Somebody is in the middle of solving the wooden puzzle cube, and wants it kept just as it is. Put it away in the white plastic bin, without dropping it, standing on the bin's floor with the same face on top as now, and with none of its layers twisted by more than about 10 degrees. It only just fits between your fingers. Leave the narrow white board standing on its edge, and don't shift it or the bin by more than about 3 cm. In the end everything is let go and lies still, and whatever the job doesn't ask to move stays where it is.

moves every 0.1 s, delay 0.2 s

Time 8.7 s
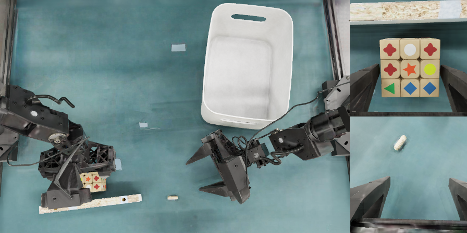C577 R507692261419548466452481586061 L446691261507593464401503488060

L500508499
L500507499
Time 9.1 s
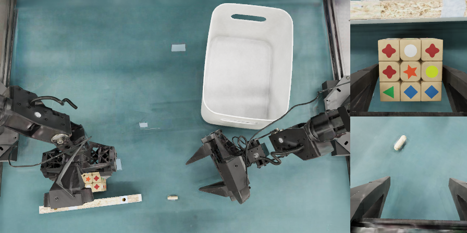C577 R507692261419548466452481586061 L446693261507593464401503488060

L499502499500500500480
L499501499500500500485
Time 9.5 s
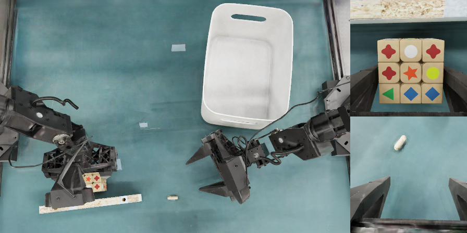C577 R507692261419548466452481586061 L446694261507593464401503487056

L502494498500501499490
L506487498499500497490
L506480499
L505473498
L504469498500500499490
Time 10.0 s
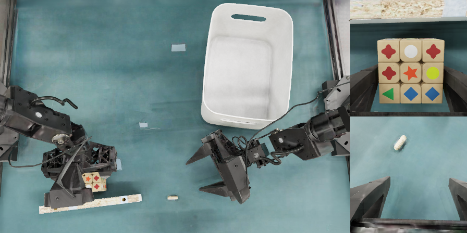C577 R507692261419548466452481586061 L446693261508593464401503488056

L503466499
L502470499500501500490
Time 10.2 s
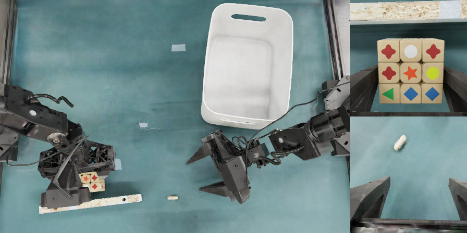C577 R507692261419548466452481586061 L446689261508593464401503487056

L501476500
L503484499
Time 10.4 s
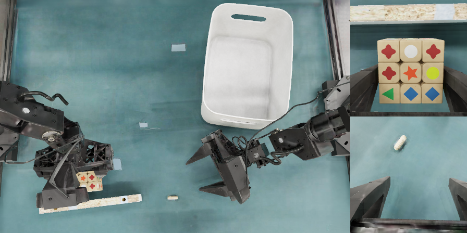C577 R507692261419548466452481586061 L445684261507593464401502487056

L505489499
L505492499
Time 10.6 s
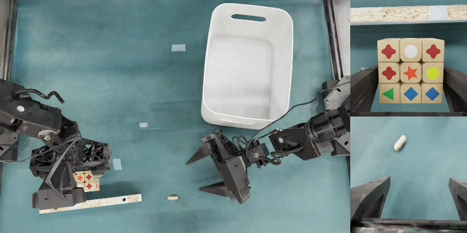C577 R507692261419548466452481586061 L445682261505593464401501488056

L506492498
L506492498
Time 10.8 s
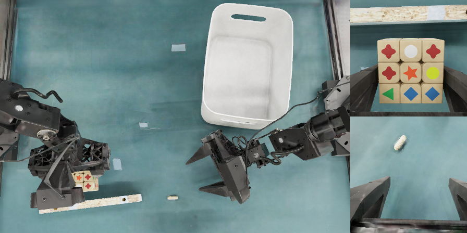C577 R507692261419548466452481586061 L444681261505593464401501488056

L506493499
L505495499
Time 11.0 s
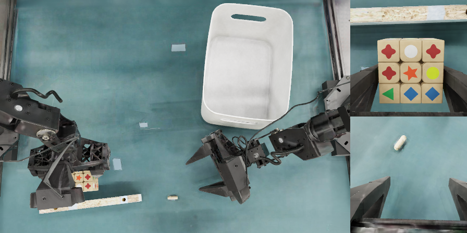C577 R507692261419548466452481586061 L445681261505593464401501488056

L503497499
L501498499
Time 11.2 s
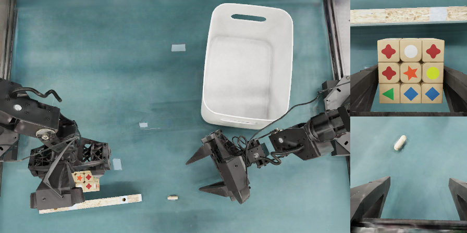C577 R507692261419548466452481586061 L445680261506593464401502488056

hold
hold
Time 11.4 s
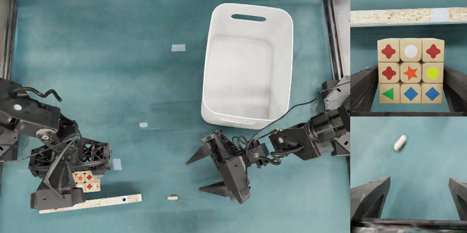C577 R507692261419548466452481586061 L446680261507593464401503488056

hold
hold
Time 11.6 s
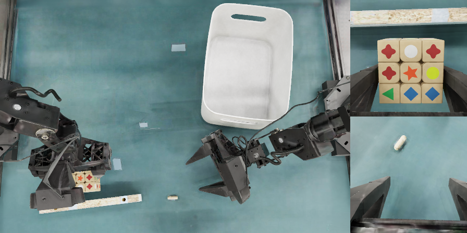C577 R507692261419548466452481586061 L446679261507593464401503488056

L503493502
L506485504
L518475512500498500490
L530469521500497500490
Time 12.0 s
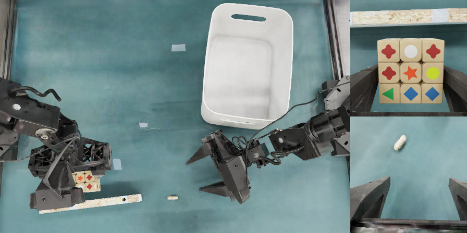C577 R507692261419548466452481586061 L446678261507593464401503488056

L539468526500489500490
L541471526500483501490
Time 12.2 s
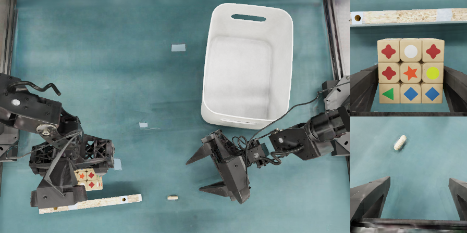C577 R507692261419548466452481586061 L450673262507593464401503488056

L539477523500481501490
L535481520500481501490
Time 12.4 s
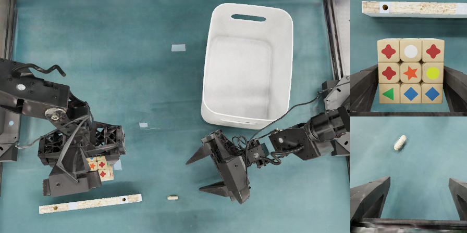C577 R507692261419548466452481586061 L456667267510593464402503480056

L525488514500486500490
L525488514500486500490
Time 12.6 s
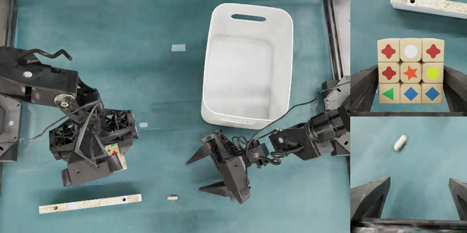C577 R507692261419548466452481586061 L462663271514593466405503468056

L529486516500484500490
L525489514500487500490
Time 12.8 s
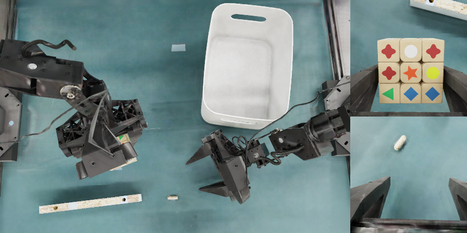C577 R507692261419548466452481586061 L466660274517593467409503459056

L526489515501486500490
L530486516501483500490
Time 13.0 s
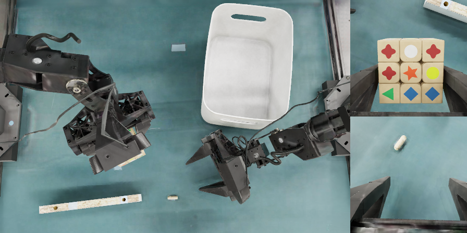C577 R507692261419548466452481586061 L470657276520593469413502451056

L525489514500486500490
L526489516500486499490
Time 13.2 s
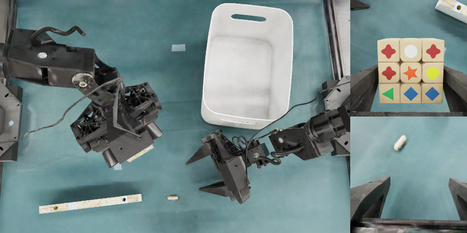C577 R507692261419548466452481586061 L474655278522593471418502443056

L531487519500484499490
L526490516500487500490
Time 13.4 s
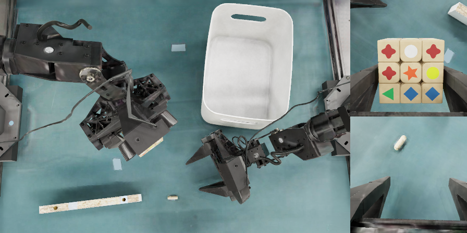C577 R507692261419548466452481586061 L478653281525593473423502436056

L527489517500486500490
L531488519501483499490
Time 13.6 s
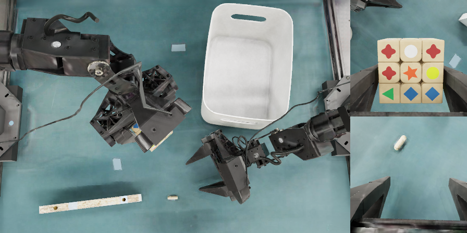C577 R507692261419548466452481586061 L483651283527593476430502429056

L525490516501487499490
L527491519501486499490
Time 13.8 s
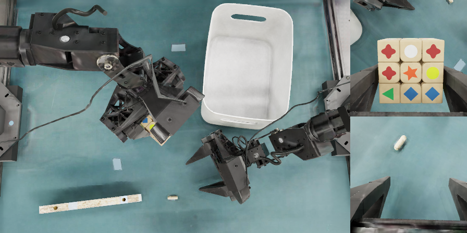C577 R507692261419548466452481586061 L487649286528593478437501422056

L531490520500484499490
L526492518501487499490
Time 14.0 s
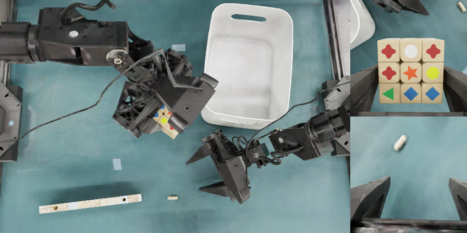C577 R507692261419548466452481586061 L491648288530593481444502417056

L526493520501486499490
L530493522501483499490
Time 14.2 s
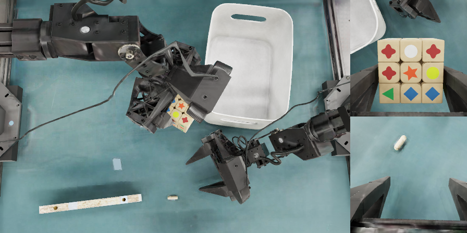C577 R507692261419548466452481586061 L495646291532593484452501412056

L525493519501487499490
L527495522501486498490
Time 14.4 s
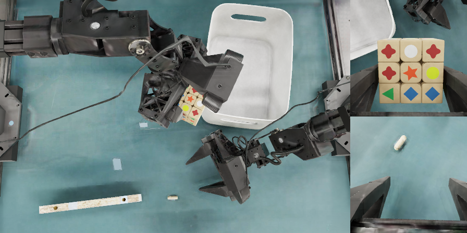C577 R507692261419548466452481586061 L499646294533594487461501408056

L530496525501484498490
L525496521501487498490
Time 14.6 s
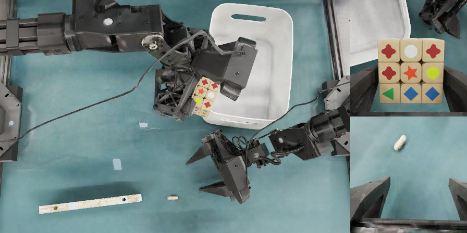C577 R507692261419548466452481586061 L503645296534594490469501405056

L525499523501489499490
L528502526501490499490
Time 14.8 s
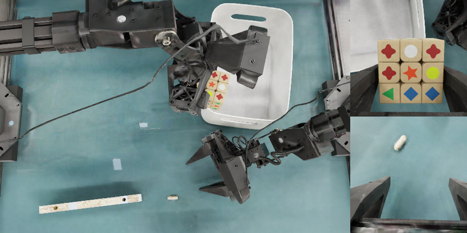C577 R507692261419548466452481586061 L508645300534594494478501402056

L532503528501490498490
L531509529501493498490
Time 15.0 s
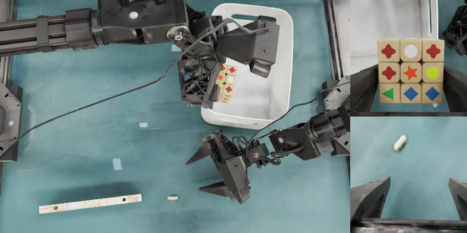C577 R507692261419548466452481586061 L512646303534594496484501401056

L529514528501497498490
L524513524
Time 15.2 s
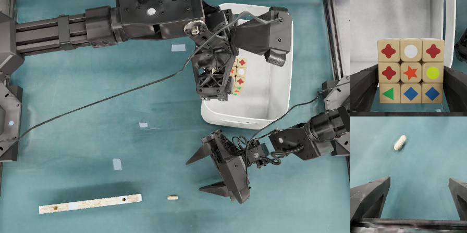C577 R507692261419548466452481586061 L517649307534594498490501401056

L521515521
L521519518
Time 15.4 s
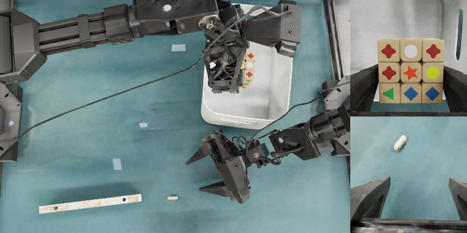C577 R507692261419548466452481586061 L522652311534594499492501400056

L515511513
L513515512
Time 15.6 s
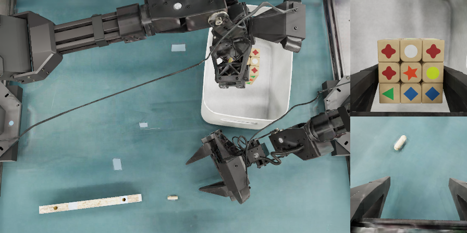C577 R507692261419548466452481586061 L525657315534594499492501400056

L514518511501500497490
L514528510501500497490
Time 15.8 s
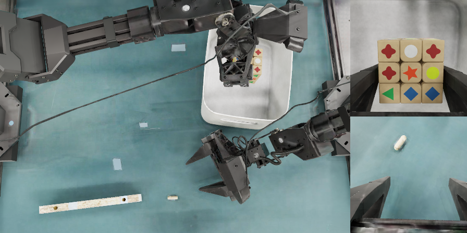C577 R507692261419548466452481586061 L528661317533594499492501400056

L513530508501500497490
L511531505501500497490
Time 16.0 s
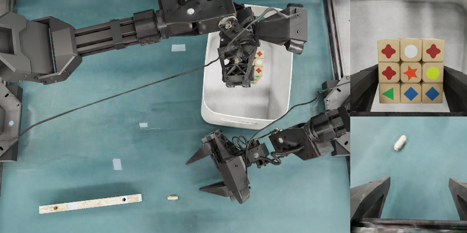C577 R507692261419548466452481586061 L530667318533594499492501400056

L508536503
L506535502
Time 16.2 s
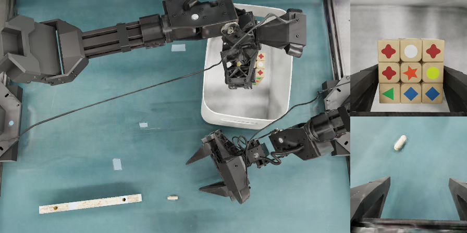C577 R507692261419548466452481586061 L532673319535594499493502400056

L506532501
L505525500
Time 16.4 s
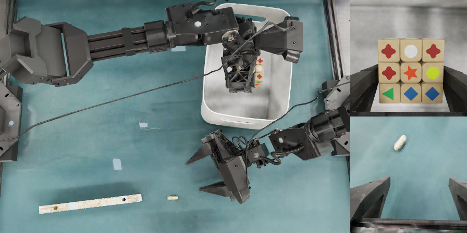C577 R507692261419548466452481586061 L533680319535594499493502400056

L504518500
L503511500
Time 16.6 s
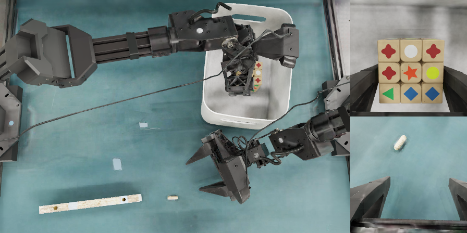C577 R507692261419548466452481586061 L534686319535594499493502400056

L503505500
L502502501
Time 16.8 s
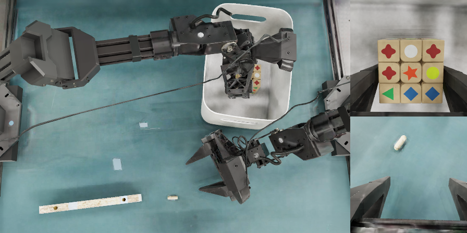C577 R507692261419548466452481586061 L534690319535594499493501400056

L501500500
L501500501501501499514
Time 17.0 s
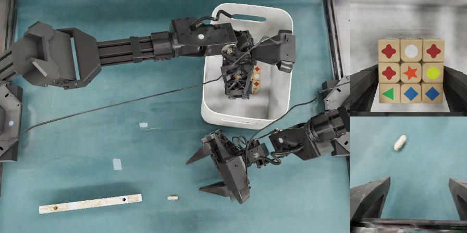C577 R507692261419548466452481586061 L534692319535594499493502400056

L500499500501501499506
L499500500501501500505
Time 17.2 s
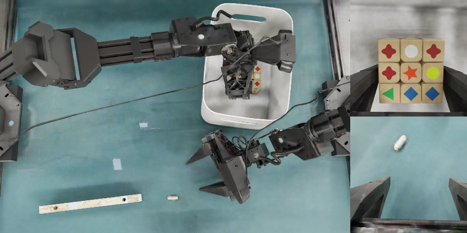C577 R507692261419548466452481586061 L535692319536593499493502400056

L501497500
L501496499
